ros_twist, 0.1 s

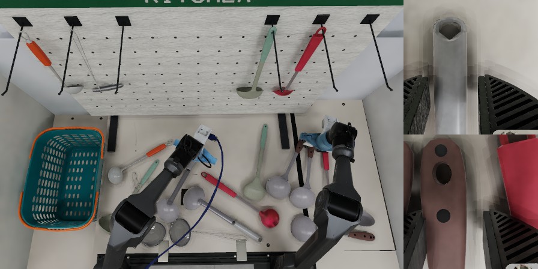R 427 -460 16, 10 -5 -99, -34 -94 1, 34. L 404 5 24, 16 -8 -98, -48 -88 0, 30. Camera 148 4 1021, 32 -2 -95, -2 -100 1

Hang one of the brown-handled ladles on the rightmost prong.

right_twist: {linear: {x: 0.000, y: 0.000, z: 0.000}, angular: {x: 0.00, y: 0.00, z: 0.00}}
right_gripper: {position: 0.034}
left_twist: {linear: {x: 0.001, y: 0.003, z: 0.000}, angular: {x: 0.00, y: 0.00, z: 0.00}}
left_gripper: {position: 0.029}
